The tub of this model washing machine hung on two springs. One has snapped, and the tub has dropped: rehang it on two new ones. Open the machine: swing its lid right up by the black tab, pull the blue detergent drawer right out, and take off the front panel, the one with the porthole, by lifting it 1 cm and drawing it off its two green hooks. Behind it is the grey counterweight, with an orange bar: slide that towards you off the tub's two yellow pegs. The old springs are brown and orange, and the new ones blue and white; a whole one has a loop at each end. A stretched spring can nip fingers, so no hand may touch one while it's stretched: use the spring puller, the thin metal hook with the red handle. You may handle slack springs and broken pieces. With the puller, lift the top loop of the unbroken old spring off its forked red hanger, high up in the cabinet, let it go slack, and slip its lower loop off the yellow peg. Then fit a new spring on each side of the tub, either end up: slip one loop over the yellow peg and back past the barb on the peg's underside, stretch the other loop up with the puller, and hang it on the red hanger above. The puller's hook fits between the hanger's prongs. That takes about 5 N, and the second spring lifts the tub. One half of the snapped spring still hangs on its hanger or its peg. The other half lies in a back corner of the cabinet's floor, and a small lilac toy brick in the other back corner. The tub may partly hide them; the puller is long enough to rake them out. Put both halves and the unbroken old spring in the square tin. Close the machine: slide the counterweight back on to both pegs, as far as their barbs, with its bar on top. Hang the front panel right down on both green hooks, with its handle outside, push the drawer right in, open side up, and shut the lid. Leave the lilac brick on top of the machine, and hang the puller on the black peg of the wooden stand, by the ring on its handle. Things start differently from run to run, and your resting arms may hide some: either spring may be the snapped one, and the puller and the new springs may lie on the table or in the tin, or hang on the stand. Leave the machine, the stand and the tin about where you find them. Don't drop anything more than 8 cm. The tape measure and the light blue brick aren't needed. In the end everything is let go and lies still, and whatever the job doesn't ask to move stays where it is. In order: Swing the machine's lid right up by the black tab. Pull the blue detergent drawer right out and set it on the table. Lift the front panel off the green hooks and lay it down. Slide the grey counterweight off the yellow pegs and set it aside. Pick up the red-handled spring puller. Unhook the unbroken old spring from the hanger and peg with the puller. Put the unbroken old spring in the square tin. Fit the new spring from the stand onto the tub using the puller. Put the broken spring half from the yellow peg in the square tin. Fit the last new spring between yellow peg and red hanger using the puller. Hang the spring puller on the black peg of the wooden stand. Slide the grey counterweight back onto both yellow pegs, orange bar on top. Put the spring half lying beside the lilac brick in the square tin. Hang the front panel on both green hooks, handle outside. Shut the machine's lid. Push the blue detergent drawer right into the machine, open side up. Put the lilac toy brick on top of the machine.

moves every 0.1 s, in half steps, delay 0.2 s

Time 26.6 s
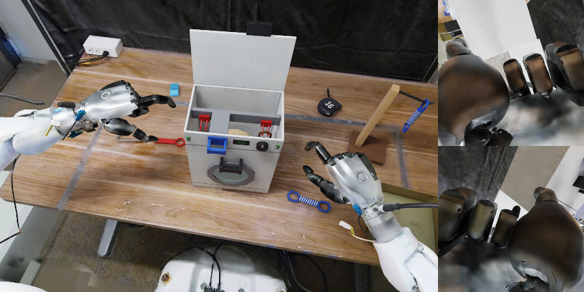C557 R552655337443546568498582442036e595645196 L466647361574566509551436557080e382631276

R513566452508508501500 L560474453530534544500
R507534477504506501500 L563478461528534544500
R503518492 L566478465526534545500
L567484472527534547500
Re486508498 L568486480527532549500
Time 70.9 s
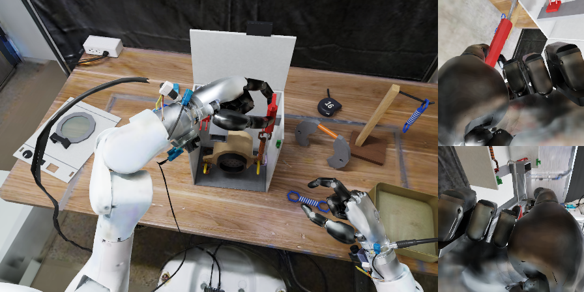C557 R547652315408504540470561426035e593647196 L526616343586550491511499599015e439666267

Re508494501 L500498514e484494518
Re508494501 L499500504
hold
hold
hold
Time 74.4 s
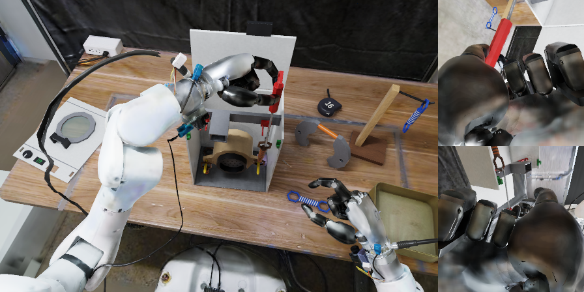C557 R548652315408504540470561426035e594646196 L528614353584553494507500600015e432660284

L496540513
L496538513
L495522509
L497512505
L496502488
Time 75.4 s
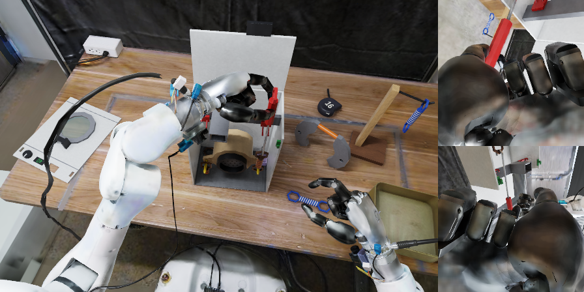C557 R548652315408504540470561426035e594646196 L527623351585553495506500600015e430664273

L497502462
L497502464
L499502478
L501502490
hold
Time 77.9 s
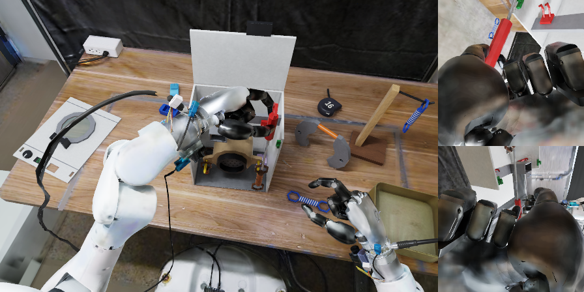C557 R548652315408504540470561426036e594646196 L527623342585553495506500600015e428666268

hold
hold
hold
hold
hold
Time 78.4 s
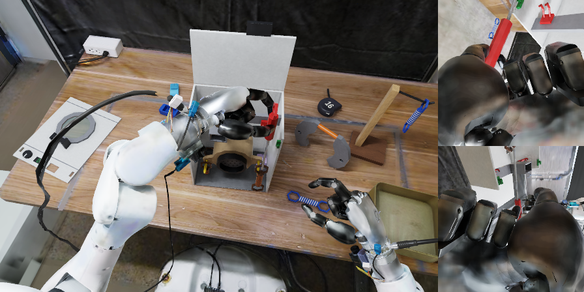C557 R548652315408504540470561426036e594646196 L527623342585553495506500600015e428666268

hold
hold
hold
hold
hold
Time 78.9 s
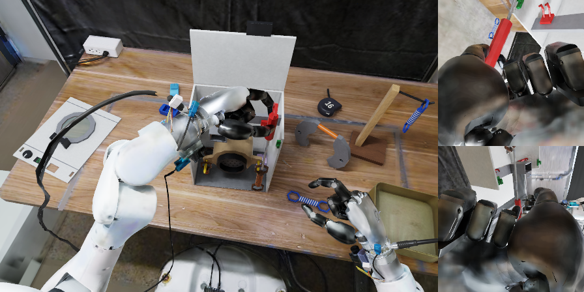C557 R548652315408504540470561426036e595645196 L527623342585553495506500600015e427666267

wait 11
R507494495489500506500 L499510478506510497490
R515490490479502511500 L500520456511520494490
R526490480464502517500 L490534445516528496490
R535492475453502523500 L483540440518532496490
R545518477448494519500 L479534448520534495490
R552542483448484515500 L478528457520534497490
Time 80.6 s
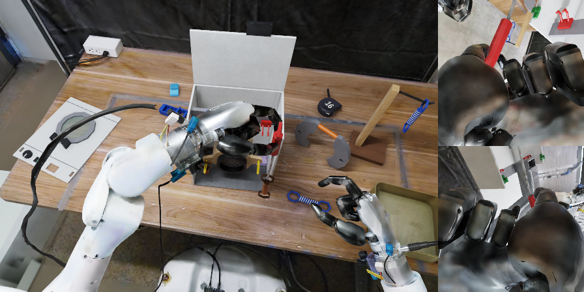C557 R553649314409501542462542418036e599637193 L528625331585551484525489596015e421666258

R551568505458468502500 L477510469520534499490
R541584520469452492500 L482496474520536499490
R525576537482446486500 L492480485518540499490
R512562543490444483500e512558644 L501470494514542500490
R496542541494442485500e487584625 L520458497510542501490
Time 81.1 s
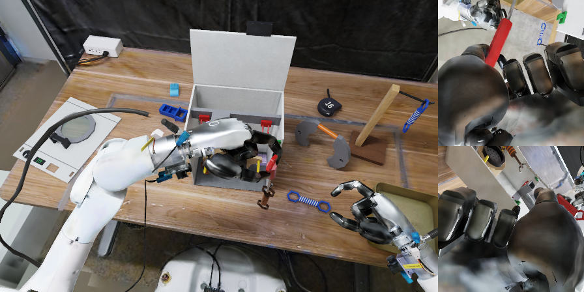C557 R564663315401507512488506401036e614623208 L524627317576553462558472577015e414662262

R489524550498440488500e473592637 L534452497506542501490
R483506549501446490500e472572629 L552450495502544500490
R482498545501456492500e472552617 L564452493498546500490
R491486538506480497500 L565460491496540501490
R499490520 L559466492496534501490e551442590
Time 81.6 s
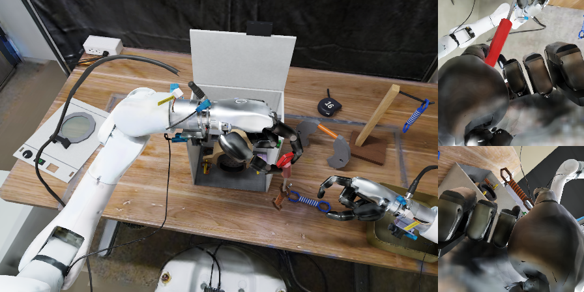C557 R562671320407517469532499405036e613635232 L532617315556554437582471549015e422655288

R499498506 L536482495498518500490e520458556
L514496502
hold
hold
hold
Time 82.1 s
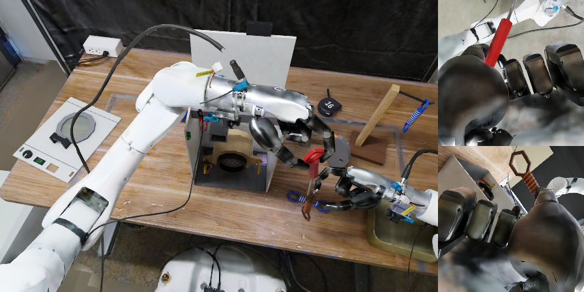C557 R562670323407517467533500406036e612637239 L540613313547553429589472537015e430648301

hold
hold
hold
hold
hold
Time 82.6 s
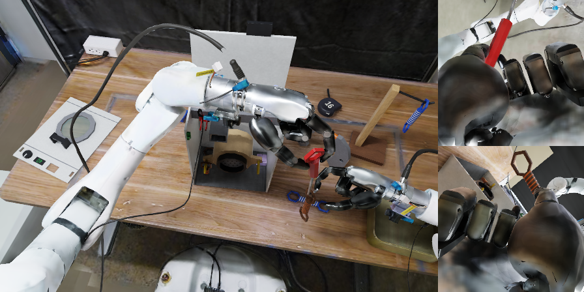C557 R562670323407517467533501406036e612638239 L540613313547553429588471537015e430648301

hold
hold
hold
hold
hold
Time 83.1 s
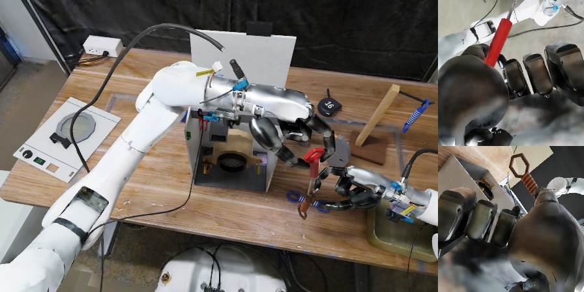C557 R562670323407517467533501406036e612638239 L540613313547553429588471537015e430648301

hold
hold
hold
R487502494
R474504489500498500500
R464506485
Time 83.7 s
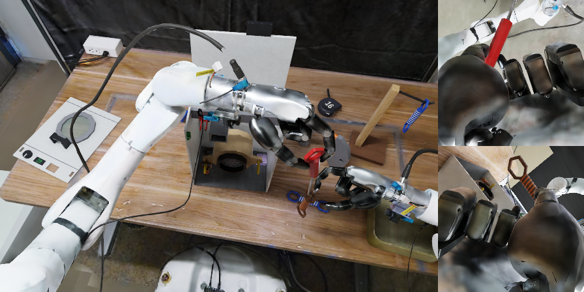C557 R561670323407517468533501406036e612638239 L540613313547553429588471537015e430648301

R462506485498496500500
R463508483
R466506485
R478504489
R493500495
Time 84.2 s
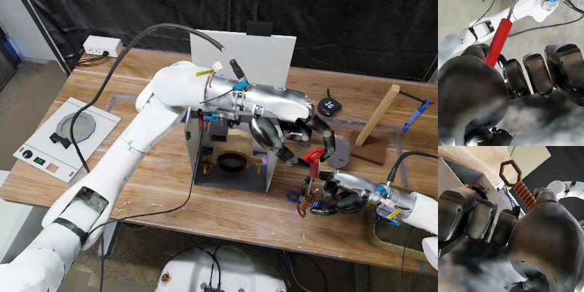C557 R553672320408517465535500406036e612638237 L540613313547553429588471537015e430648301

hold
hold
R502500500500500500492
R502500500500500500492
R502500500500500500484
R500498502500500500484
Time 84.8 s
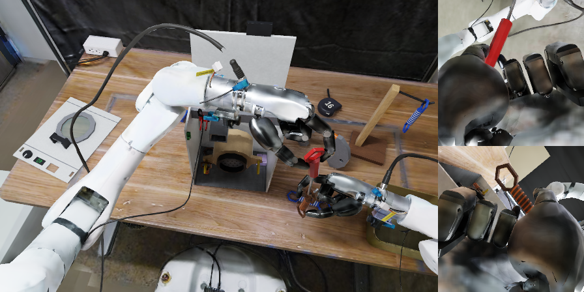C557 R551672319408517465536500407032e612638236 L540613313547553429588471537015e430648301

R500500500500500500487
R500500500500500500491
R500500500500500500492
R500500500500500500495
R500500500500500500495
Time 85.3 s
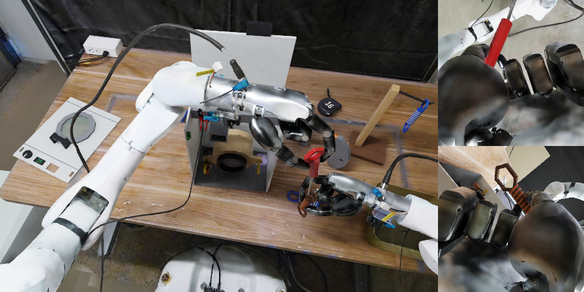C557 R551672319408517465535500407014e612638236 L540613313547553429588471537015e430648301

hold
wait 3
R500490500
R500480500
R500472500
R500474498
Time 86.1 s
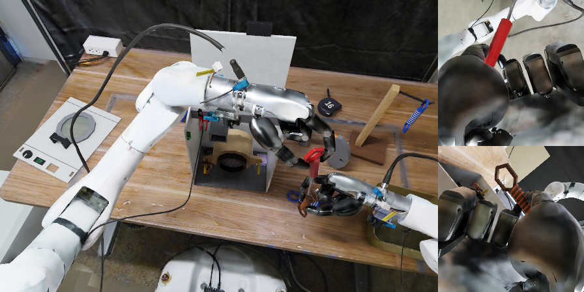C557 R551671319408517465535500407014e612637235 L540613313547553429588471537015e430648301

R498484498
R498494498
R519500507
R540500515
R558504526505502493490
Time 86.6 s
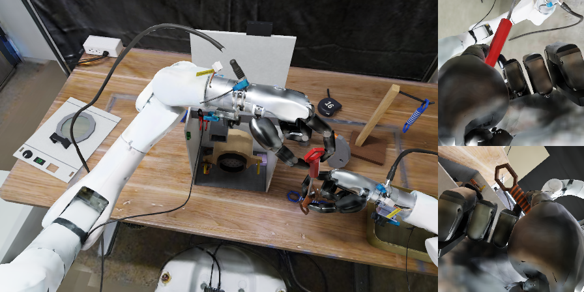C557 R552667319408517465536500407014e614634235 L540613313547553429588471537015e430648301

R563508532508504487490
R576516540518510471490
R585524543528514458490
R597522541531518449490
R602520536531518447490
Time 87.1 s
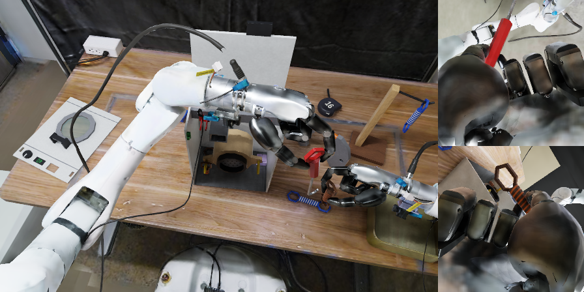C557 R566671325411534470533502406014e614633239 L540613313547553429588471537015e430648301

R608520523524518444490e517468459
R611520517521518445490e511474446
R617514510519520445490
R617516502514520443490
R614524492508520442490
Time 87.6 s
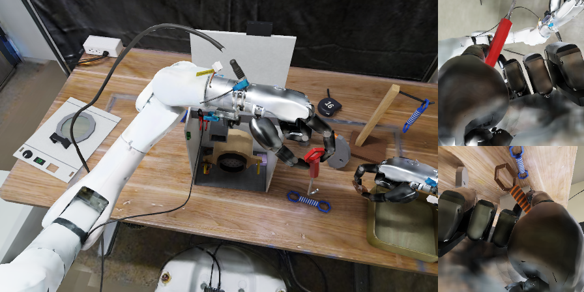C557 R596680332441580496521510403014e618625230 L540613313547553429588471537015e430648301

R611528488504522445490
R604538490500524445490
R598546490496526446490
R582560497494526446490
R571572502493526449490
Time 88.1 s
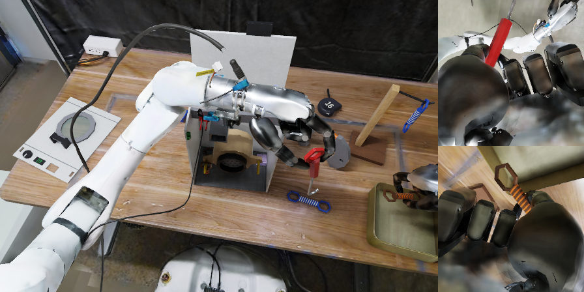C557 R623689330484599504507505400014e617624216 L540613313547553429588471537015e430648301

R535580503495516466490
R506584501496508484490
R496578501497504494490
R496570501
R494554499
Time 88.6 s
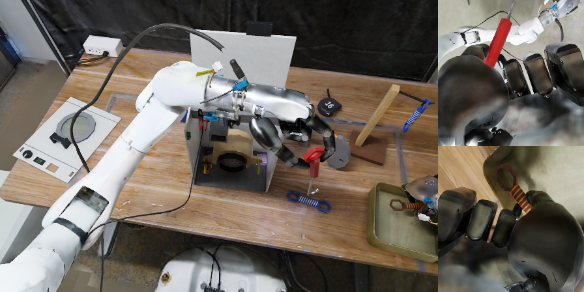C557 R637707331517598499491501400014e614630213 L540613313547553429588471537015e430648301

R496540499
R498520502
R498508502
hold
hold
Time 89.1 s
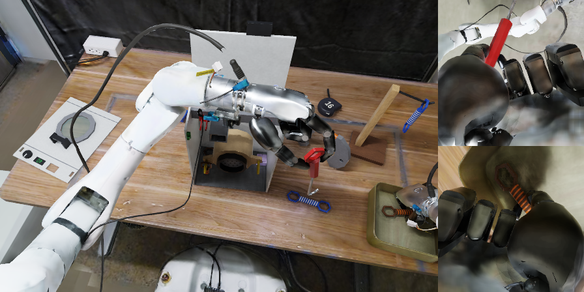C557 R636717330517598498491500400014e613633215 L540613313547553429588471537015e430648301

hold
R500500502502500502517
R500500500500500502517
R502500498500500500513
hold
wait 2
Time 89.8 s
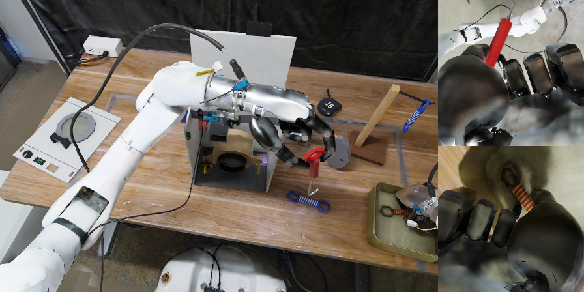C557 R636717331517599499491500400025e613633215 L540613313547553429588471537015e430648301

hold
R498476500
R498450500
R504436501510504515500
R508438501520508529500
R518456499528516541500
R520470501531520548500
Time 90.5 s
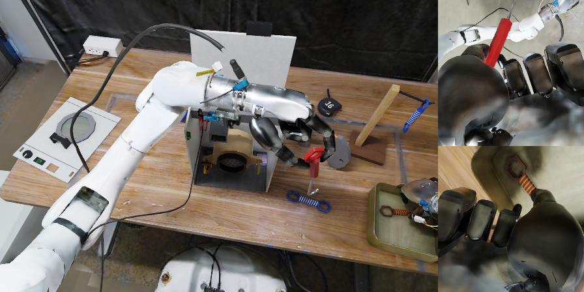C557 R635706331506600506489506401026e612632212 L540613313547553429588471537015e430648301

R520474513531522550500
R518470528531522550500
R515460548531524548505
R512460559529526548505
R506454574529528548505
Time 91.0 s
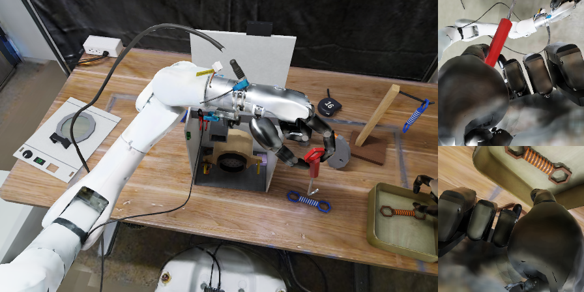C557 R637698335470590532467522408027e609637211 L540613313547553429588471537015e430648301

R503450582529530548500
R502446587529532546500
R502444589527532547500
R502438585526534545500
R501434581528536544500
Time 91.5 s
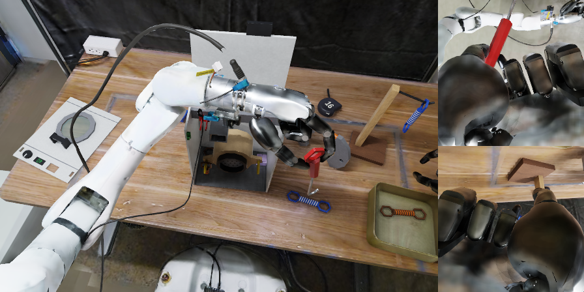C557 R639687353451561562435522427031e602648220 L540613313547553429588471537015e430648301

R500434569528536544505
R500438561526536543505e446540532
R500446544523528533500
R497458533517520524500
R499478518510510513500
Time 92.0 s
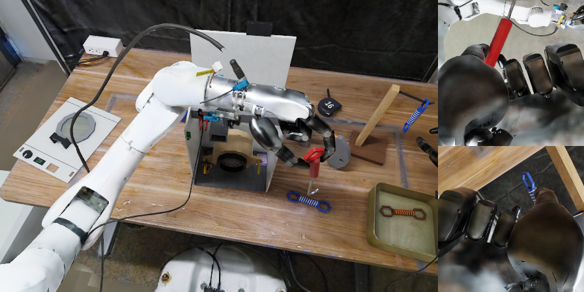C557 R642673370459526587410505456035e590659227 L540613313547553429588471537015e430648301

R495488511505502503500
R499496504
hold
hold
hold
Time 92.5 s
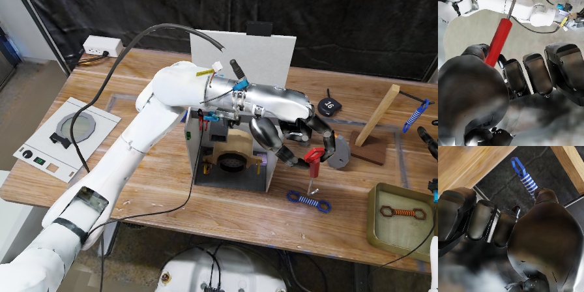C557 R641669373463517591407501462035e586661230 L540613313547553429588471537015e430648301

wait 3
R494502513
R487504526
R483506537
R481506539
R483506539
R483506537
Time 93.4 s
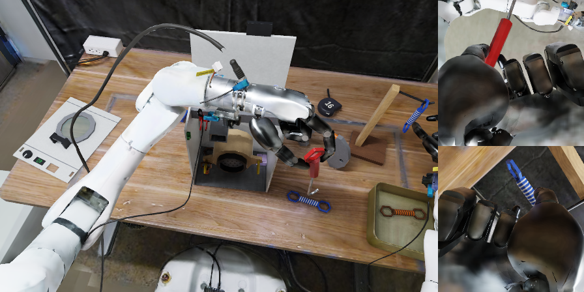C557 R639670378463517591407501462035e585662233 L540613313547553429588471537015e430648301

R491504521
R495502509
hold
hold
R502500500498500500492
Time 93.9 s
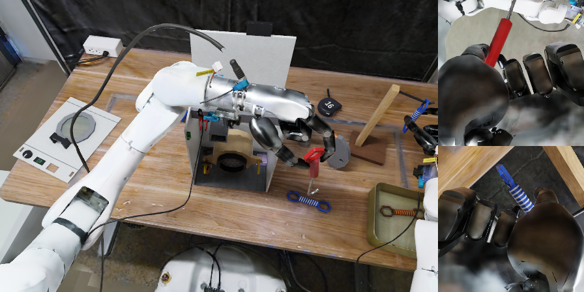C557 R637670383463517591407501462035e585662238 L540613313547553429588471537015e430648301

R500500500498500500492
R500496500500500500484
R500498500500500500484
R500498500500500500487
R500500500500500500491
R500500500500500500492
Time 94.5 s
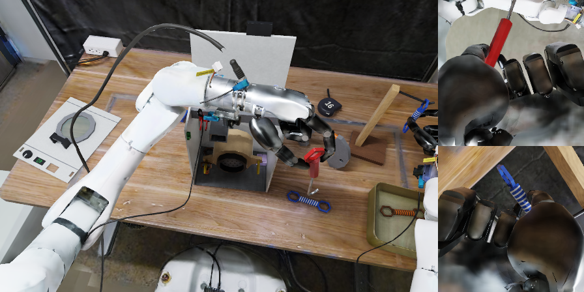C557 R637671383463517591407500462014e585662238 L540613313547553429588471537015e430648301

R500500500500500500495
R500500500500500500495
hold
hold
hold
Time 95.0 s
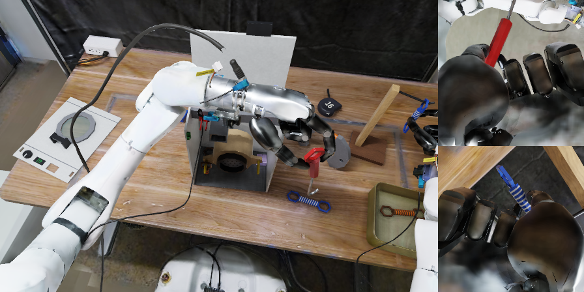C557 R637671383463517591407500462014e585661238 L540613313547553429588471537015e430648301

hold
R500490500
R500478500
R515472492
R530472486
R551484475
R560490469500500502490
R528504442496488513490
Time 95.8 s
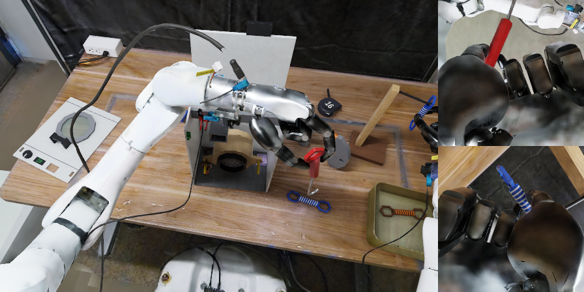C557 R640666382462517591408500462014e586661237 L540613313547553429588471537015e430648301

R491512419493478521490
R446516415494472515490
R418514423497470506490
R397514432498468502490
R396516436498470500490
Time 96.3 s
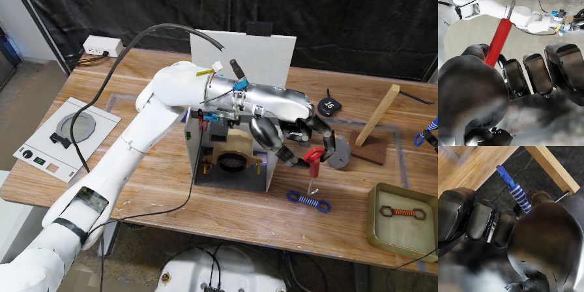C557 R637666367446514583416489447014e589659227 L540613313547553429588471537015e430648301

R392516438500472500490
R392512438500474500490
R390510437500474500490e489488435
R388510439502474498490e491486437
R386512437501474496490
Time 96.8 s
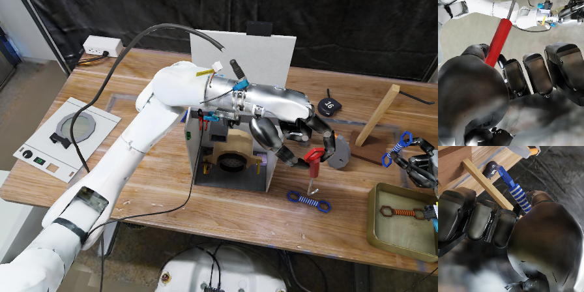C557 R610668353427514567432489428014e586658212 L540613313547553429588471537015e430648301

R384508437502476498490
R386504435504478497490
R388504433504478497490
R392502432503480495490
R392500432505482495490
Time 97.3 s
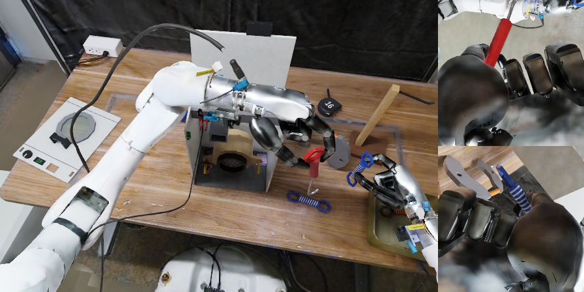C557 R583668338415515551448494415014e582655199 L540613313547553429588471537015e430648301

R411498442506486497490
R431498455504490499490
R466498476
R486500490
hold
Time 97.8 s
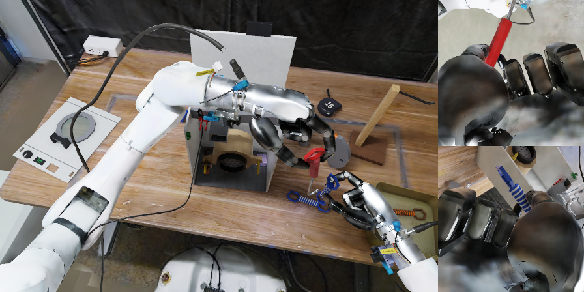C557 R562668325410516541459499409014e576652188 L540613313547553429588471537015e430648301

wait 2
R487500492
R474500486
R463500481
R461500481
R461500483
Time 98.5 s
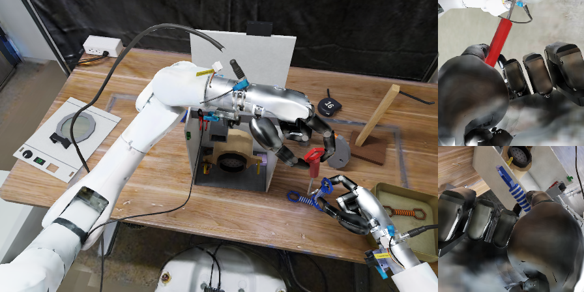C557 R558668322410516541459500409014e573651185 L540613313547553429588471537015e430648301

R464502485
R479502491
R491500495
R500508500
R500516500
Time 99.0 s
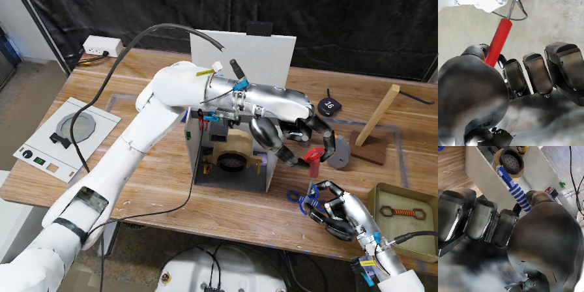C557 R551668320410516540459499409014e570650182 L540613313547553429588471537015e430648301

R500522500
R500520502
R500514502
R500506502
hold
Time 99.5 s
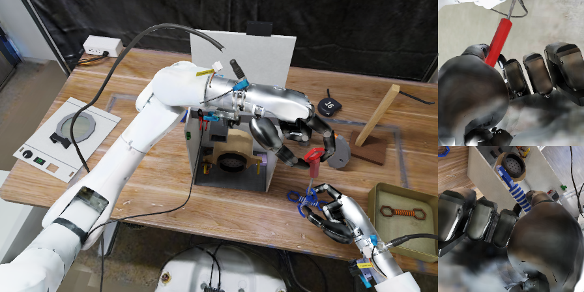C557 R551671319410516540459499409014e569651183 L540613313547553429588471537015e430648301

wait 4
R500500502502502500527
R500500500502502500527
R500500500500500500520
hold
hold
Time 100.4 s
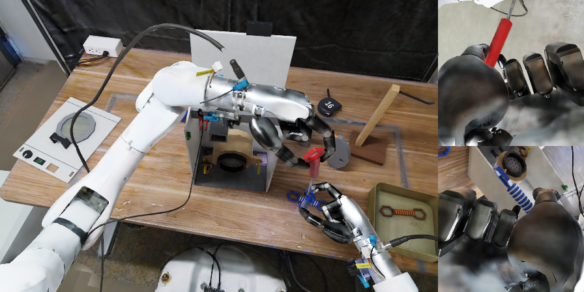C557 R551672320410515541458500409034e569651183 L540613313547553429588471537015e430648301

hold
hold
R521496491
R542492482
R553496476
R555498474 Le482486513
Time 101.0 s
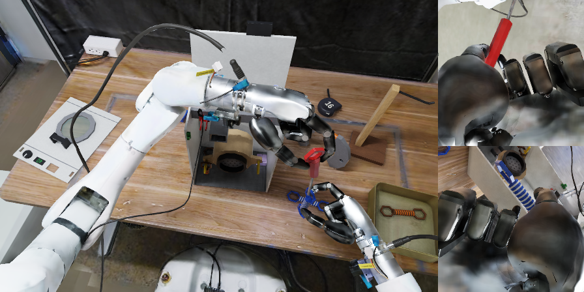C557 R553670319410515541459500409035e570651183 L540613313547553429588471537015e430648301

R534500483 Le482486513
R515504492
R503504495498498512500 L493516511501490496490
R507504495495498523500 L484532527503478490490
R508508497489498538500 L476548532504468485490
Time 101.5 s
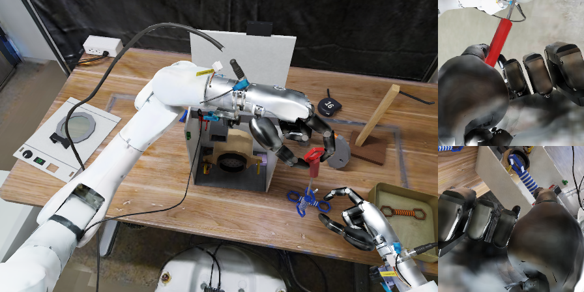C557 R562669315409512541459499409035e573649182 L540614314549553431587470539015e426648299

R508506499487496550500 L476556528506462485490
R502510502483496555500 L483558506506460487490
R499510506481498555500 L490554489509460489490
R487508510479500555500 L497542476503460495490
R482506513478502556500 L500532474498458500490
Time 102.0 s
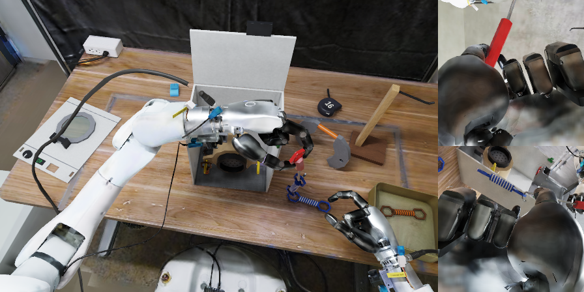C557 R564669315410482540465475410035e574650184 L537626321572552453569459560015e418657282

R470504518477502554500 L497510480490460503490
R467502523475502554500 L492496489482464504490
R460498532473502554500e489500495 L487482508477466505490
R457494538473502552500e488502498 L485478520473470506490
R448490546473502550500 L480470533471472506490
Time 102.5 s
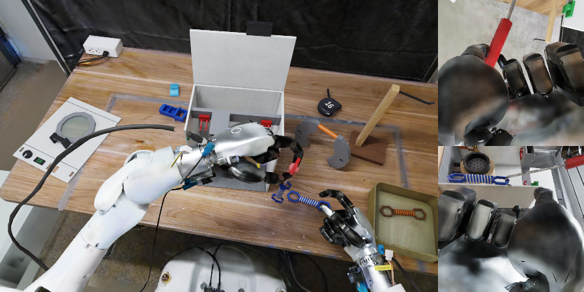C557 R560670321432448551485441420035e569651184 L535632322582554480541470586015e415664258

R449486552475502550500 L479466539471474506490
R456482547482502541500 L478460547470474504490
R465484539486502530500 L479458551472476502490
R481488521494500515500 L487462554478482501490
R491492507 L494468555484486502490
